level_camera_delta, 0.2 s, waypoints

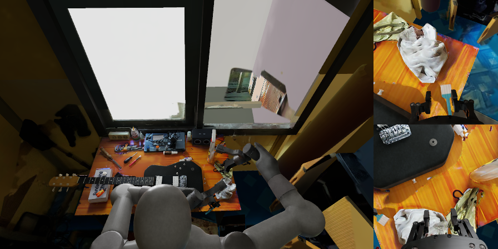R 217 1012 591, -48 87 16, 31 0 95, 36. L 167 1086 427, 55 77 33, 51 1 -86, 35. Camera 1165, 0 73 69, 100 0 0

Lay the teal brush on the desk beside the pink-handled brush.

R500500500500500500501 L513514497499500499501
